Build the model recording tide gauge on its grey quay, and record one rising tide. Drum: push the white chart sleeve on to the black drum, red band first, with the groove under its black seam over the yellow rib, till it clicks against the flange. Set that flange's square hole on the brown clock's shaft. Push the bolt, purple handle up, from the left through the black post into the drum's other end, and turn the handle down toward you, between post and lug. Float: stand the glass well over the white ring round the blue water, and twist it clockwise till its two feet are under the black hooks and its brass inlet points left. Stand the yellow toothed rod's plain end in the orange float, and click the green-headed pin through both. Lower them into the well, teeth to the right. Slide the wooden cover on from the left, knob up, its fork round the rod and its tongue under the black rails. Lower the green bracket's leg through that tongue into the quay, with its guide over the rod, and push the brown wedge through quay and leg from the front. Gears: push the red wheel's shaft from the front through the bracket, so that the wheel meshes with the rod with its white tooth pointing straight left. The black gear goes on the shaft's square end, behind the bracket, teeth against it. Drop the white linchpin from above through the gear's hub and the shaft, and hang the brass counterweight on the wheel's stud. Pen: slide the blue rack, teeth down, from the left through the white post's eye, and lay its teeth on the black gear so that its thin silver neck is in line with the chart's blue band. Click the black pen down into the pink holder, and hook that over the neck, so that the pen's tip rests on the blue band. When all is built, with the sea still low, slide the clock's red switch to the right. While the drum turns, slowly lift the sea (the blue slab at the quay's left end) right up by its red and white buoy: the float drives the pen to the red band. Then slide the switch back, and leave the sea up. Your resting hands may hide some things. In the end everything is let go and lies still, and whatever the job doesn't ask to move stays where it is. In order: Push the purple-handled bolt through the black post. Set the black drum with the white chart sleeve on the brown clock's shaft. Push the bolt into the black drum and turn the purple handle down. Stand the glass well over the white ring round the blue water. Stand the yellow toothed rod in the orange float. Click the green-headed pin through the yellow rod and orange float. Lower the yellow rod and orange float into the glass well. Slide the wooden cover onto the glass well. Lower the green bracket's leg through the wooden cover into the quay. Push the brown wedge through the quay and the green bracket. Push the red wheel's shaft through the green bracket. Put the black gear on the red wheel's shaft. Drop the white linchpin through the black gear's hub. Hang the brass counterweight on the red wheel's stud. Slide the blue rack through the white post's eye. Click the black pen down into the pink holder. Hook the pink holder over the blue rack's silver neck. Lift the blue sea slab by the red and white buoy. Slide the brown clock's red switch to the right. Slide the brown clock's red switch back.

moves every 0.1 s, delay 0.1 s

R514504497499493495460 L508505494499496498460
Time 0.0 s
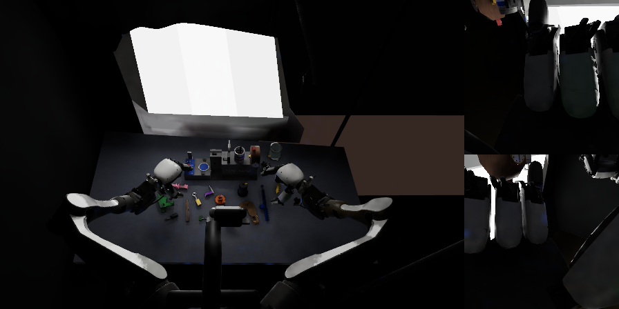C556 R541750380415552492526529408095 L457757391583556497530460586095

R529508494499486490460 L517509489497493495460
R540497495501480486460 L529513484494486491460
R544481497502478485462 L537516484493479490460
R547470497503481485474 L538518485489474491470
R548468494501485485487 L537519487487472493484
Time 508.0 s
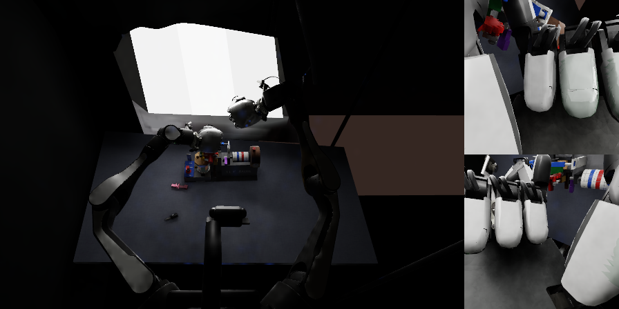C556 R516695433509585553593474527059 L477733426490597523599509506014

L504500500
L503501499
L504501499
L504501500
L505500500
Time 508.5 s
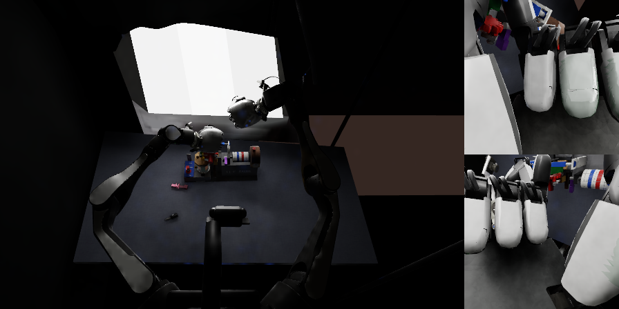C556 R516695433509585553593474527059 L478733426490597523599508507014

L505500500
L505500500
L505501500
L505501500
L505501500
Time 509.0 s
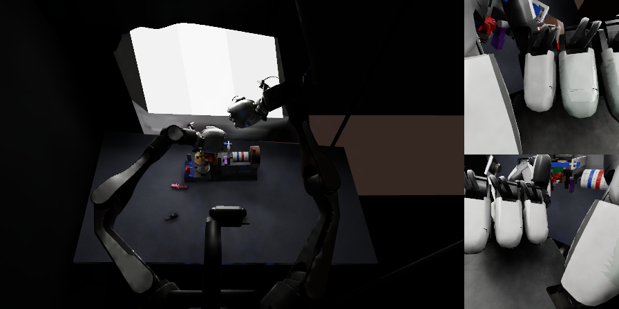C556 R516695433509585553593474527059 L480733426491597523599508507014

L503501500
L502500500
L500500500
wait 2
L501500501
hold
L502500501
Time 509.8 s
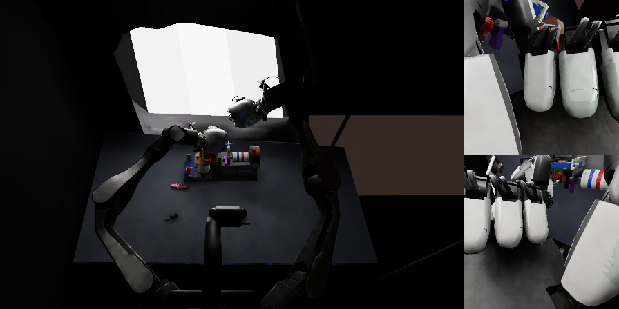C556 R516695433509585553593474527059 L481734426490597522599508506014

L502501501
L502501501
L502501500
L502501500
L503501500
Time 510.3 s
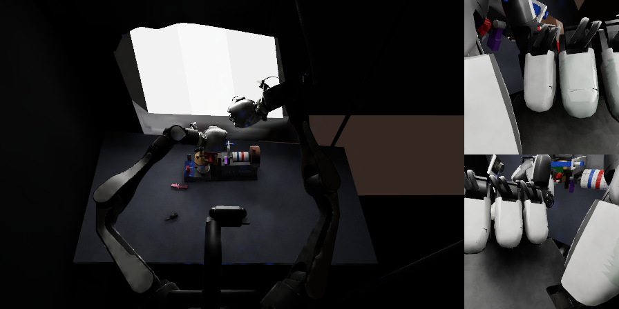C556 R516695433509585553593474527059 L482734427490597522599508507014

L503501500
L504501500
L505499501
L507497501501500501490
L500500500500500500490
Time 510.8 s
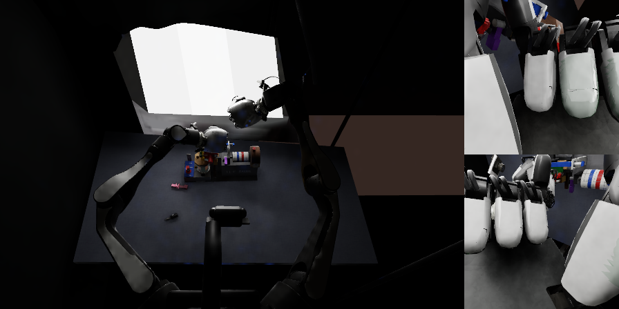C556 R516695433509585553593474527059 L482734426490597521599508507014

L500500500
hold
hold
hold
L499500501
L498501502501500500490
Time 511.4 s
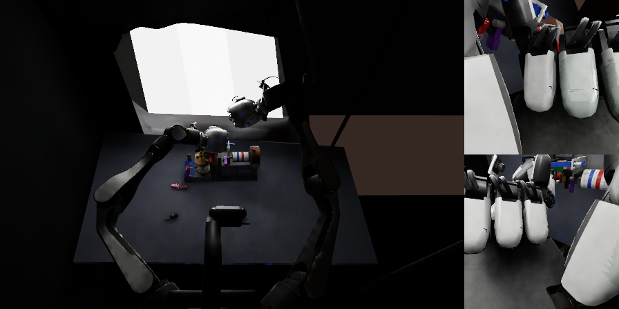C556 R516695433509585553593474527059 L482734427490597522599508507014

L498501501
L498501500
L501498500
L503496500
L503497501
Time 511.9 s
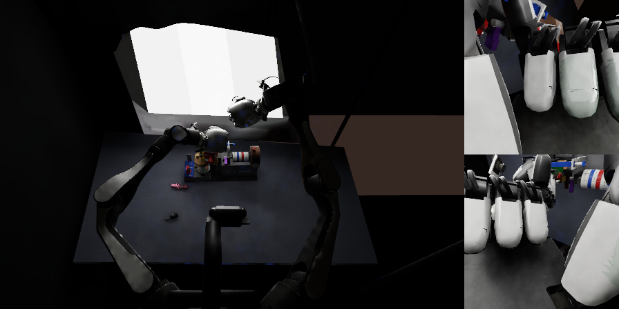C556 R516695433509585553593474527059 L483734427491597522599508507014

L503497502
L503499502
L503501501
L500502501
L497502500
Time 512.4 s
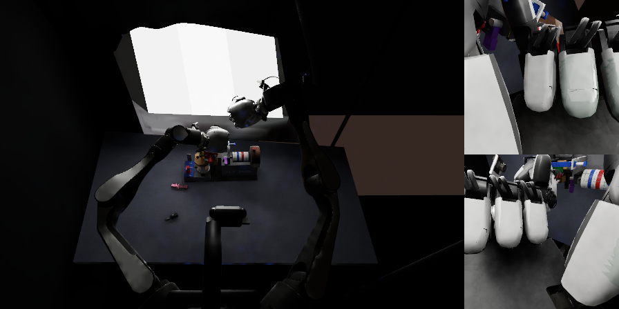C556 R516695433509585553593474527060 L484734427490597522599508507014

L498499500
L501496500
L503498500
L503500501
L503499501
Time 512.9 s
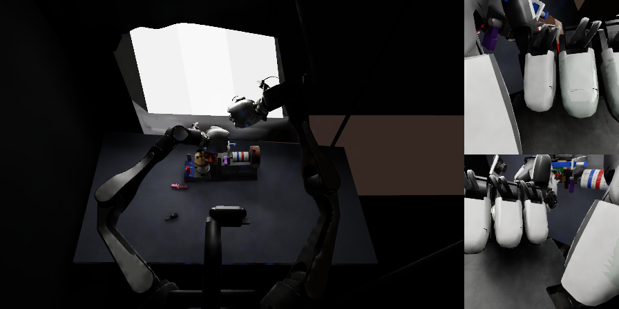C556 R516695433509585553593474527060 L484734427490597522599508507014

L504498501501500501490
L504498501501500502490
L504497501
L503498501
L502498501
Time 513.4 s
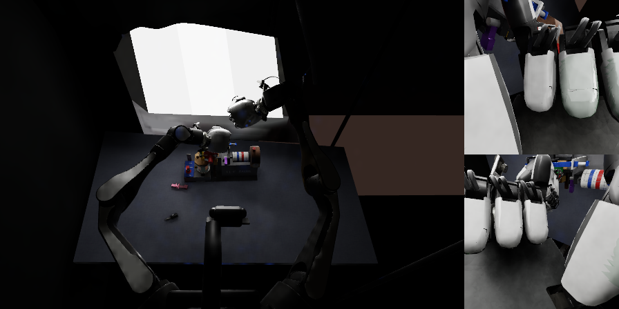C556 R516695433509585553593474527060 L485734426489597522599510507014

L501498501
L501498501
L501498501
L500498501
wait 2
L502499501500500501490
L503499501
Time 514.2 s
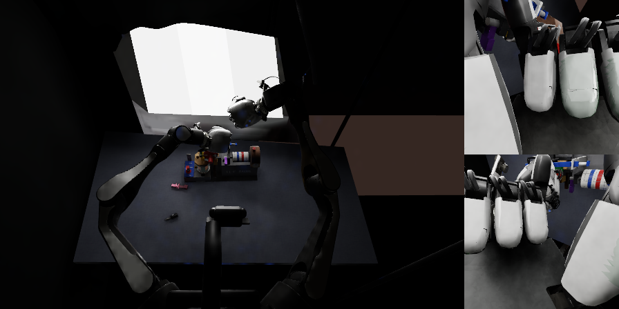C556 R516695433509585553593474527060 L485734427488597522599511507014

L505499501
L506499501500500501490
L506501500
L506502500
L506503500
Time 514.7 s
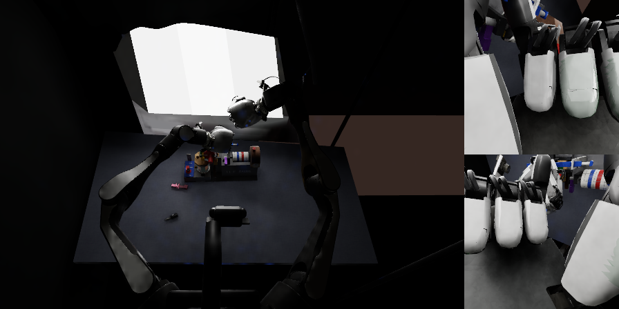C556 R516695433509585553593474527060 L487734427486597522599512507014

L506503500
L506502500
L506502500
L504502500
L502502500
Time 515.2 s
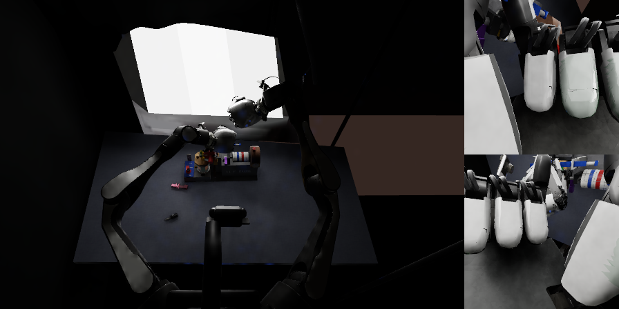C556 R516695433509585553593474527060 L490734427487596523599512507014

hold
hold
hold
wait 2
L497502501500500498490
L495503501500500495490
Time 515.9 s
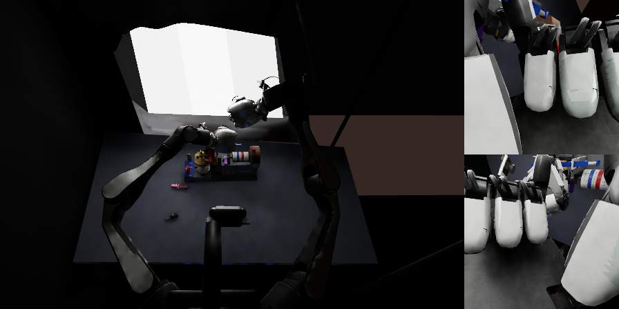C556 R516695433509585553593474527060 L490734427487597523599511507014

L495504500500499495490
L495504499499499495490
L495503499500498496490
L495503499499497496490
L496503500500500497490
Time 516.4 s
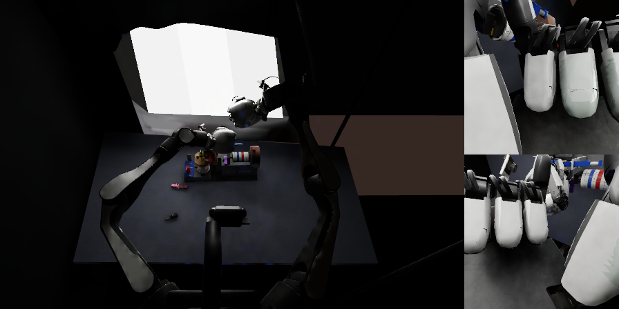C556 R516695433509585553593474527060 L491736427495597523600503507014

L496503500500503497490
L496503500499500497490
L496503499499497497490
L496503500499498497490
L495504500499499497490
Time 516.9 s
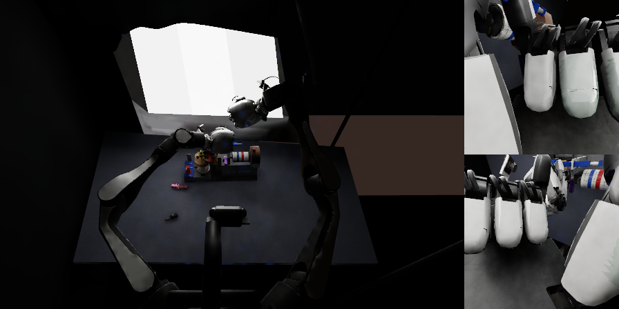C556 R516695433509585553593474527060 L491736427501597524600498506014

L495504500
L496503500
L496503500
L496503500
L496503500
L496503500
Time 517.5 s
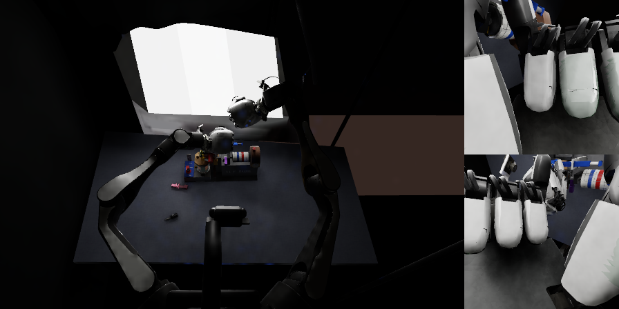C556 R516695433509585553593474527060 L491736427503597524600495506014

L497502500
L497502500
L497502500
L497502500
L498502500
L498502500
L500499500500500502490
L503496499500501504490
L503495499500501506490
L504494500501502506490
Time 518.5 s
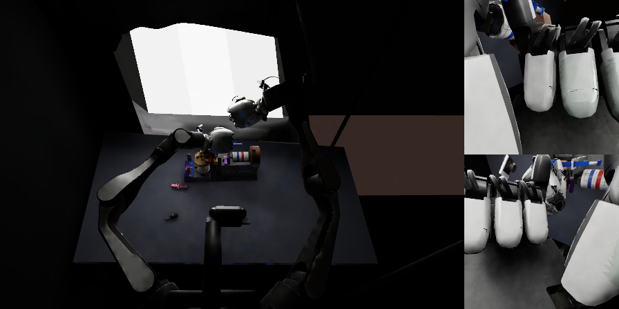C556 R516695433509585553593474527060 L490736426501598522600497508014

L502493501502503503490
L499494501502503501490
L500495501
L501495500
L503495500
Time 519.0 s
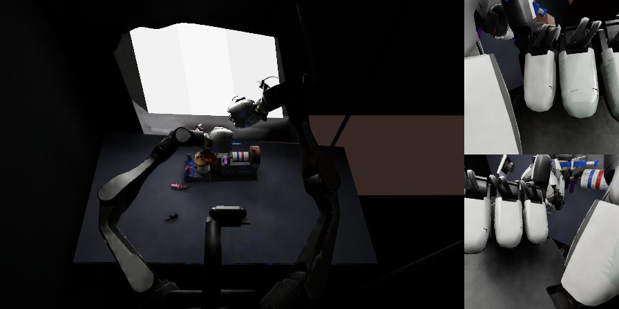C556 R516695433509585553593474527060 L489735426497598521600501508014

L504495500
L504495500
L504495500
L504495500
L504497500
L504497500
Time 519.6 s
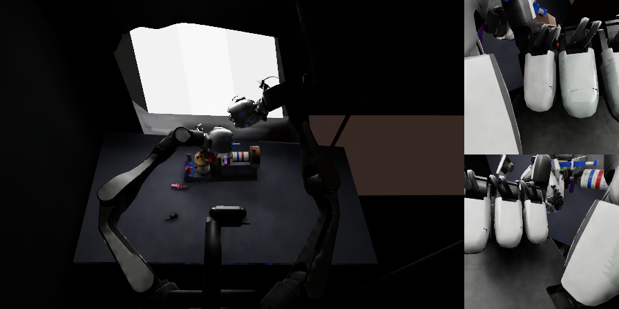C556 R516695433509585553593474527060 L488735427497597522600502507014

L503498500
L503498500
L502498500
L502498500
hold
L503499500
L505499501500502501490
L504500501
L503502501
L500502501500499499490
L497503501500499498490
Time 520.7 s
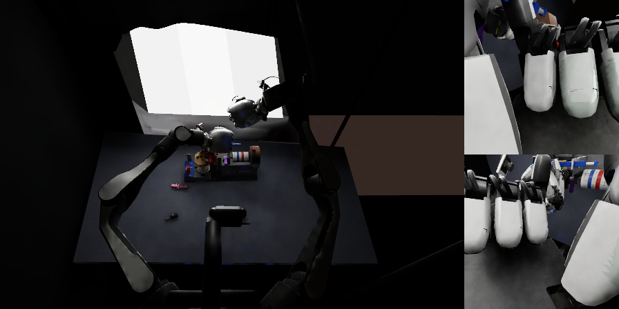C556 R516695433509585553593474527060 L489735427496597522600503505014

L496503501
L497503500500499498490
L499503500500499497490
L498504500
L497504500
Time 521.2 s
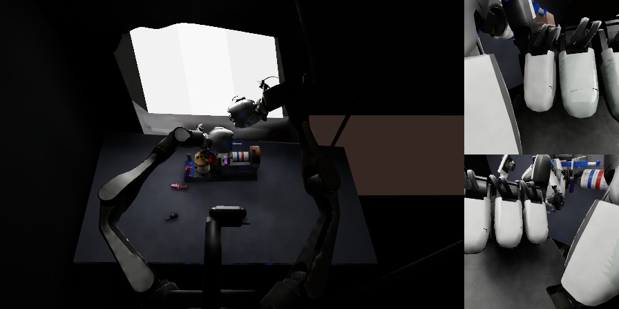C556 R516695433509585553593474527060 L490736427500597522600499505014

L498503500500500499490
L498503500
L498503500
L498503499
L498503500
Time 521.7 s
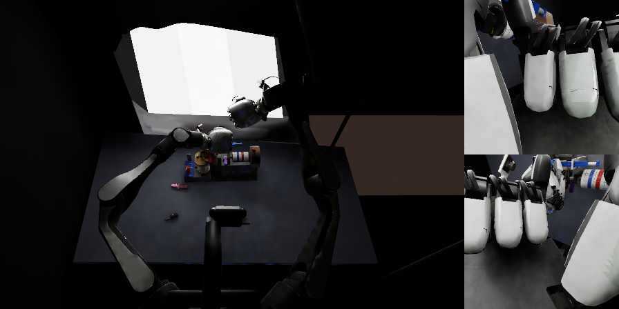C556 R516695433509585553593474527060 L490736427502597523600497505014

L498502500
L499502500
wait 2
L499500500500500500516
L499500500500500500516
L500500500500500500512
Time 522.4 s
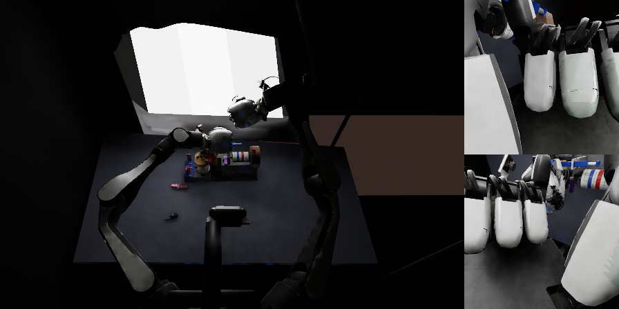C556 R516695433509585553593474527060 L489736427502597523600497505015

L501501499500500500507
L501501498500500500505
L501501498
hold
hold
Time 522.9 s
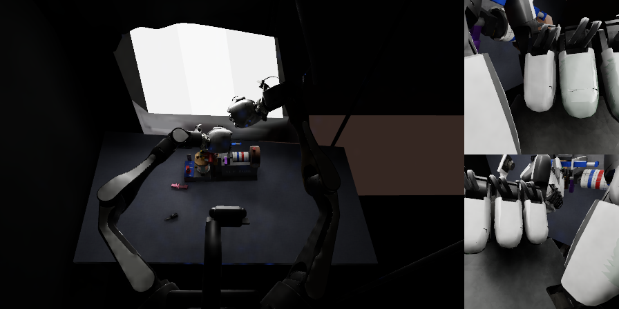C556 R516695433509585553593474527060 L489736427502597523600497506019

hold
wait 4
R503507502511491493467 L500484497
R506514503522483486467 L500469494
R508519498525479482478 L498459483498495493500
R509519496525478481492 L494459472496489487500
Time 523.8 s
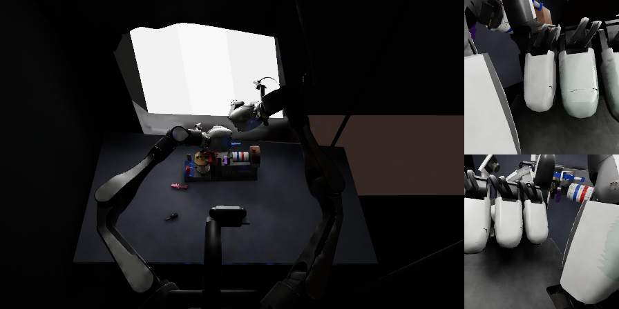C556 R515697434508571570583457534036 L489731425502598521600497508019

R505514493524478481500 L481482463490481483500
R501511491524477482500 L471504460484475481500
R495510487523475482500 L461524466481471482500
R494510485523476482500 L457533472480470485500
R491510483522475482500 L453542479479468487500
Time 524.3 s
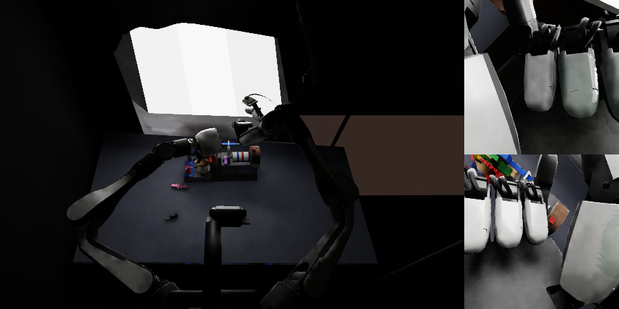C556 R514701430488533594546418535031 L481729407528596498584476548019

R489510481522474481500 L451547485480468489500
R489512479521474481500 L448550491483469493500
R488513478520473481500 L446550495485471496500
R488515476518473480500 L445552497487473499500
R488516475518473480500 L444555498487473501500
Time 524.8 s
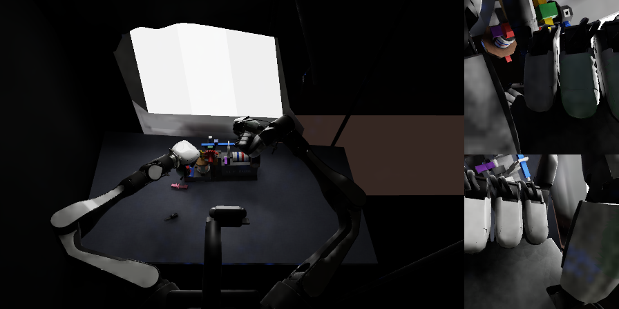C556 R507706420448509585501401511031 L460751401550586488544487589019

R488517474518472479500 L446552499489477503500
R489519474517472479500 L451546498492481504500
R492520474516472479500 L465538499496488505500
R493522474516472479500 L480534497497493504500
R496523474516473478500 L493521498498498502500
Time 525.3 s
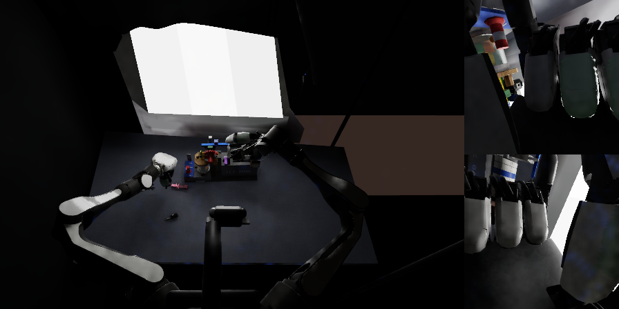C556 R502715407415514551468410472031 L437772401550586494512500599019

R497524474515472477500 L500510499
R497523475514471477500 L501503501
R497523477514472477500
R499522478515472477500
R500522478514471476500
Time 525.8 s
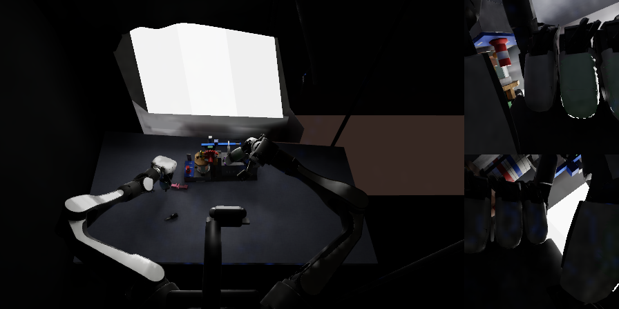C556 R502726395411544513460439432031 L436776401549587493511502599019

R502521481514472476500
R503520483514472476500
R503518484513472476500
R502516484513472476500
R500513485514471476500
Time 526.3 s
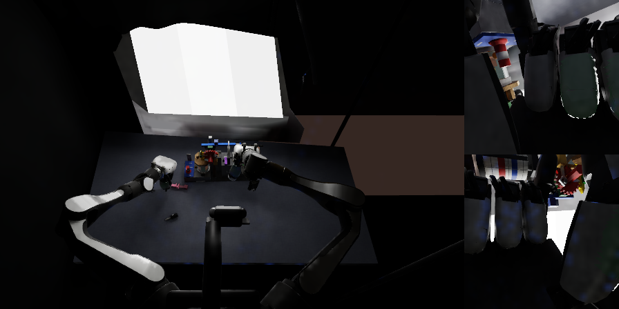C556 R505736387440579489481473406031 L436776401549587493511502599019

R498512486514471476500
R495509485514471477500
R493508484514471477500
R489506483514470479500
R487505481513471480500
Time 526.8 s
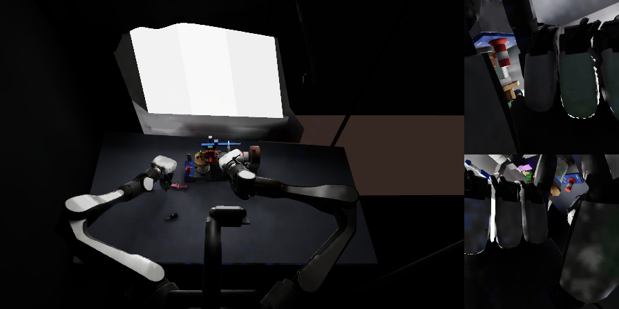C556 R506740382486599493524497403031 L436776401549587493511502599019

R490504486507483489500
R493503492502494497500
R497501498
hold
hold
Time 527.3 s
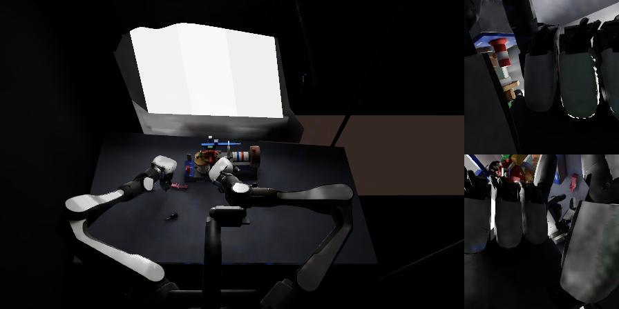C556 R502741378501600501544501410031 L436776401549587493511502599019

hold
L503506499
L505511499
L505511498
L506510497
L505509499
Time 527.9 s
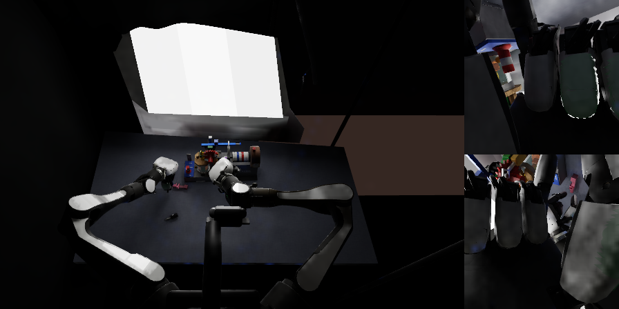C556 R502741378501600501544501410031 L438778401549587493511501599019

L503508499
L503507499
L503507499
L502506499500499500494
L502505499499500500494
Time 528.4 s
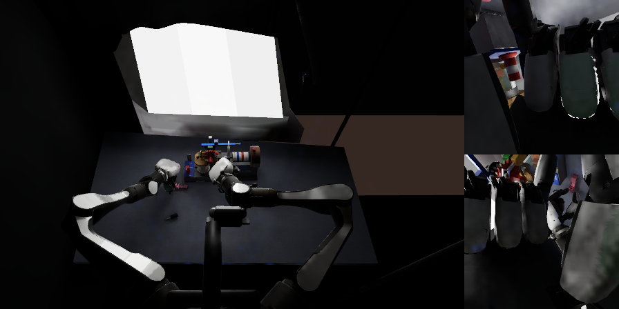C556 R502741378501600501544501410031 L440781401549587494511501599019

L502505499499500500489
L500505499500500500491
L500504499500500500486
L499503499500500501490
L500502499500500501495
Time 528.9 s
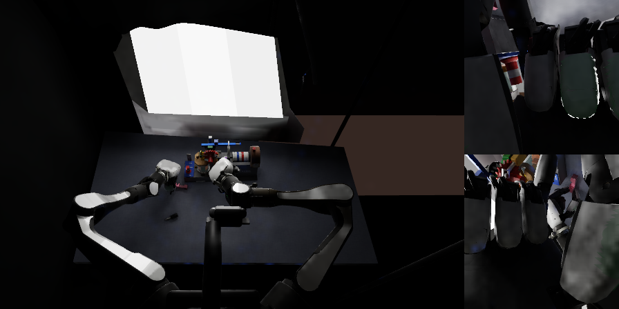C556 R502741378501600501544501410031 L440783401550586494510501599009

L500502499500501500495
L501502499500501500495
L500502499
L500502499
L500502499
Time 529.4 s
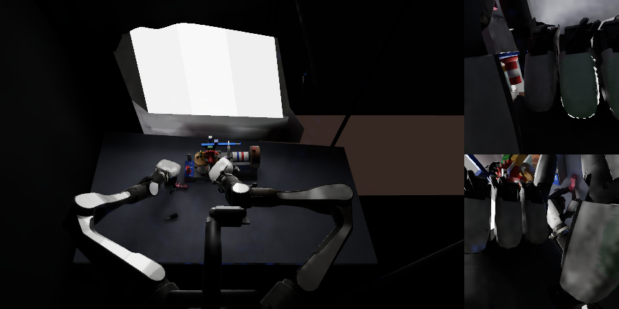C556 R502741378501600501544501410031 L440783401550586494510501599009

L501502499
L501502499
L500502499
L500502499
L501502499
R483509496499498500500 L500486499
R466518493498496500500 L500471499501500500495
R446527487497494499500 L513453497505497494495
R434531483498493499500 L518439500510495491495
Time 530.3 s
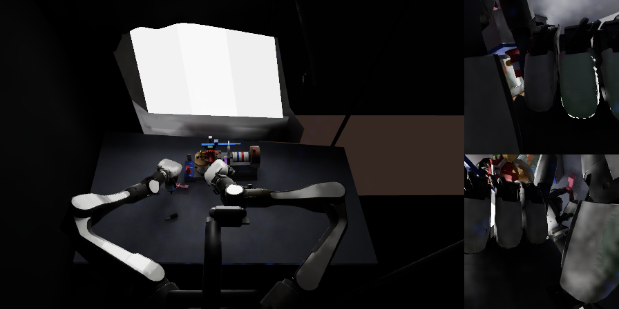C556 R496745377501600500545500411031 L442778399549587493512501599009

R435530482498494500500 L525429500512494488495
R440527482499495500500 L530425500513494486495
R463515488500497500500 L532423501513494484495
R484506493 L532423501513495484495
R497501499 L528433501511497485495
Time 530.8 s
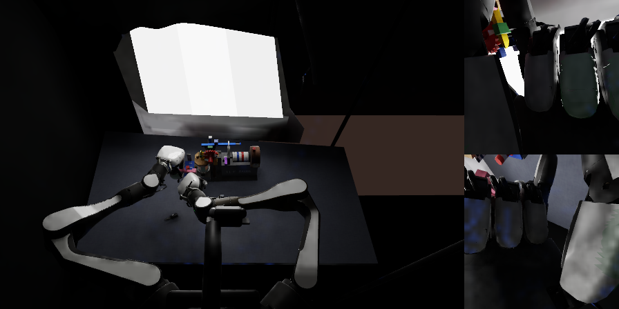C556 R472756371501600498551497414031 L454746400563576513502481598009

R500499503 L524443501510498486495
R500499502 L513466501506499492495
L504485500503499496495
L500496499
hold
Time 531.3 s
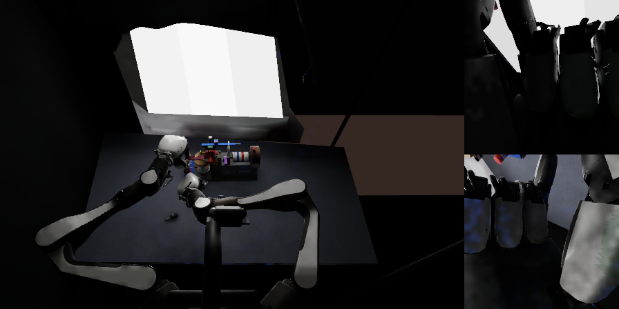C556 R472756371501600498551498414031 L462728400573565522496471596009

hold
hold
hold
hold
hold
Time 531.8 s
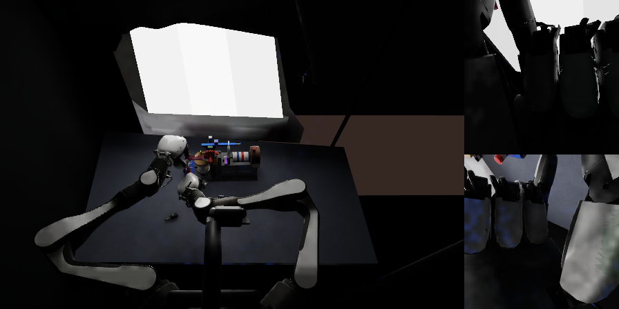C556 R472757371501600498551498414031 L462728400573565523496471596009

hold
R487505483498495500500
R475510466497491500500
R459517450496489501500
R449523441495488502500
R442529458497496501500
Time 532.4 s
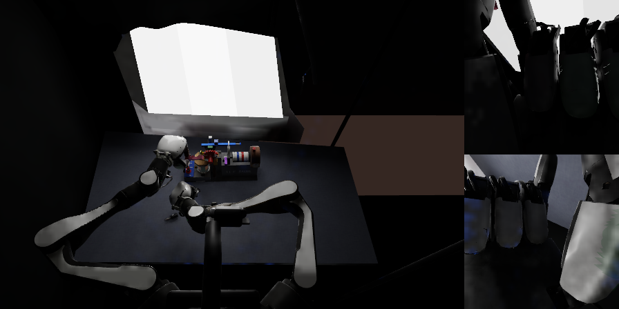C556 R463760360501600496558496418031 L462728400573564523496471596009

R439532480500504501500
R458523509504511500500
R478514527505514498500
R493511528504512498500
R499512521503508499500
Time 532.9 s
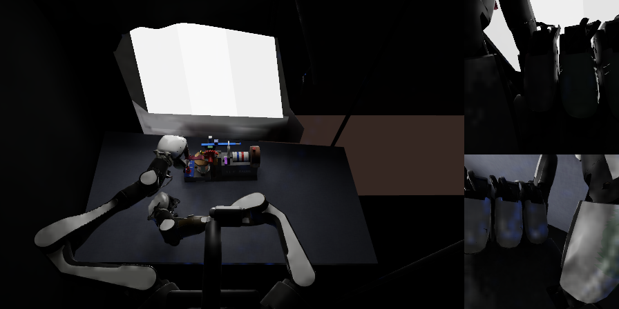C556 R444771360500600497548498412031 L462728400573564523496471596009

R499516508502503500500
R498520499
R499519496
R499515497
R499511499500500500492
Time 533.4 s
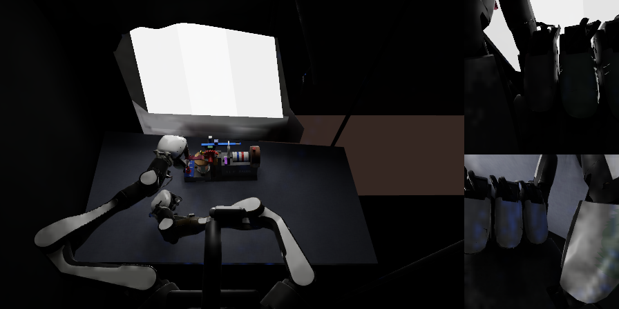C556 R444778364500600500543500410031 L462728400573564523496471596009

R499509499500500500492
R499508498499500500486
R500507498499500500489
R500504498500499500482
R500502498500499500486
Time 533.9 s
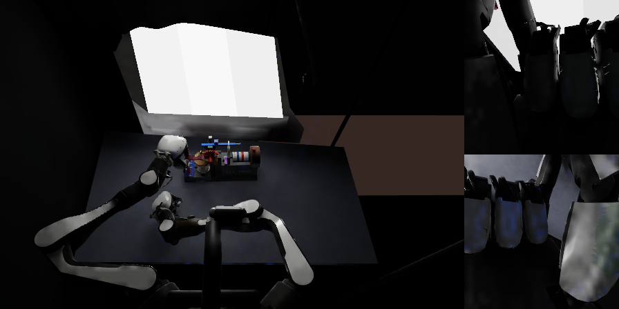C556 R444782365500600500543500410014 L462728400573564523496471596009

R499501498500500500493
R500501499499500500493
R499501498499500500493
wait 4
R502485501
R505470503
R518460508497503504493
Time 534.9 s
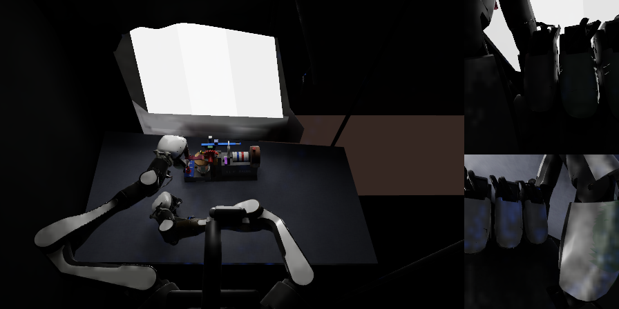C556 R444780363500600498543498410012 L462728400573564523496471596009

R531456515495506509493
R542466520486513515493
R546477521478518521493
R549482519476521522493
R554484517476523520493
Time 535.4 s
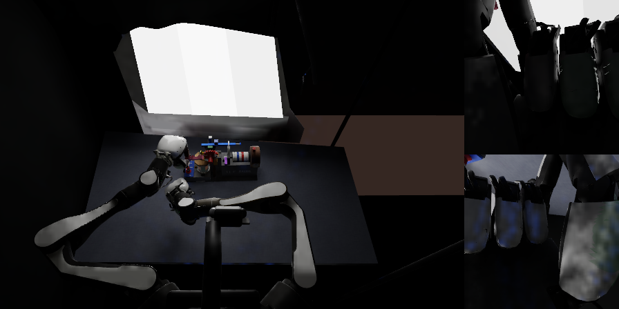C556 R456765366473593477530485406012 L462728400573564523496471596009

R554485510476525520493
R553485507476526520493
R554486504477527519493
R554487502477528518493
R554487500478529517493 L518508493501500501495
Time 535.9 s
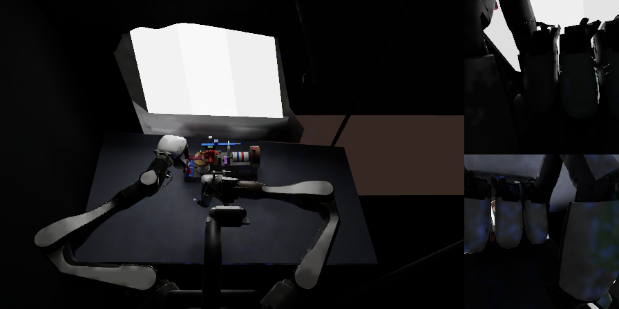C556 R477758366429561463502450413011 L462728400573564523496471596009

R554487499478530517493 L536515486502500501495
R553488500480529514493 L552526477504500500495
R551490500482528513493 L563533469506501498495
R542493500487523509494 L560539464507501494495
R536496499490518506494 L556541462507501489495
